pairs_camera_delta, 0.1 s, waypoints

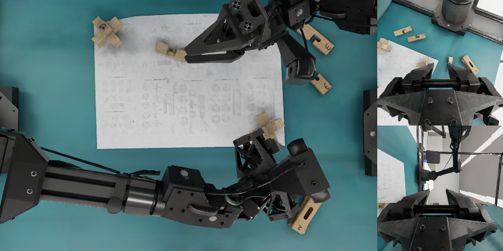R 7 -108 469, -88 47 -1, 0 -2 -100, 48. L 179 65 588, 62 -25 74, 42 91 -5, 38. Camera 698, 0 -2 -100

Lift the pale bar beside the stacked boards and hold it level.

R: position x=+4 y=+19 z=-2 rotation rx=-0.2 ry=+0.5 rz=-1.5 grip=+1 | L: position x=+5 y=+48 z=+49 rotation rx=+2.4 ry=+0.8 rz=+6.5 grip=+2
